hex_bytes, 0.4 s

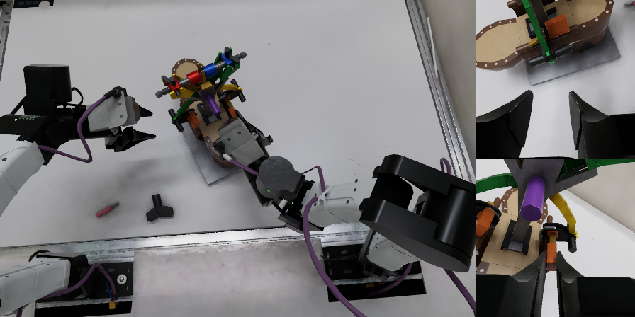R -15 658 325, -45 -3 89, 83 -39 40, 11. L -189 657 307, 85 45 27, 20 21 -96, 44. Camera 804, -1 94 33, 100 1 0

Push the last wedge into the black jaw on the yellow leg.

8247C58B682B800822FFF8008008008008008007DF
